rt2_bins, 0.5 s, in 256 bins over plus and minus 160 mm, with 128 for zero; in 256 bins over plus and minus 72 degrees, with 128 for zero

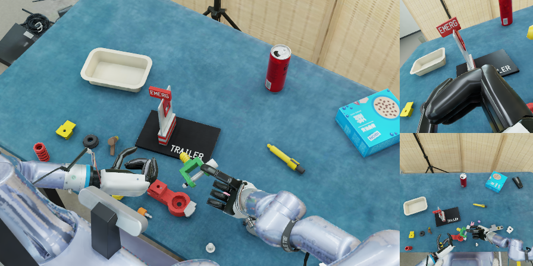R 327 -19 182, 36 92 15, 40 0 -92, 31, tips -24 93 115, -43 116 139, -31 76 72, -48 78 65, -63 79 55. L 295 133 144, 87 29 -40, 14 -92 -37, 41, tips 11 91 119, 31 123 141, 28 79 84, 44 75 72, 59 76 62. Camera -125 -304 1135, 46 31 -83, 55 -83 0

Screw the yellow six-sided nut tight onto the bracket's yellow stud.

0 128 128 128 128 128 128 255 128 128 128 128 128 128 128 128 128 128 128 128 128 128 128 108 143 111 98 162 158 139 128 128 128 128 128 128 128 128 128 128 128 128 128 128 128
